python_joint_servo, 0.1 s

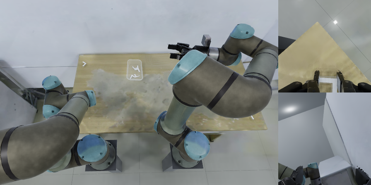R joints 47 -87 106 -10 -39 16, 385 -121 403, 8 99 10, 93 -4 -37, 87. L joints 101 -99 147 -129 -91 53, 226 406 29, -14 -3 -99, 65 75 -12, 32. Camera -153 26 994, 48 -1 -88, -2 -100 0
right.servo_j([0.827, -1.524, 1.853, -0.183, -0.681, 0.273])
right.gripper.move(0.087)
left.servo_j([1.762, -1.731, 2.558, -2.255, -1.585, 0.925])
left.gripper.move(0.032)

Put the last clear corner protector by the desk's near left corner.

left.servo_j([1.762, -1.723, 2.563, -2.268, -1.585, 0.924])
left.gripper.move(0.000)
